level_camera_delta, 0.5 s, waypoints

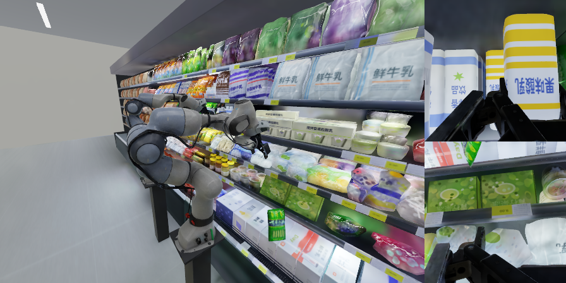R 273 322 830, 39 88 25, -56 1 83, 88. L 6 167 1486, 68 46 57, -64 0 77, 46. Camera 993, 0 27 96, 100 0 0

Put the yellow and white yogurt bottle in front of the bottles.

R500500500500500500501 L507501504501500498460
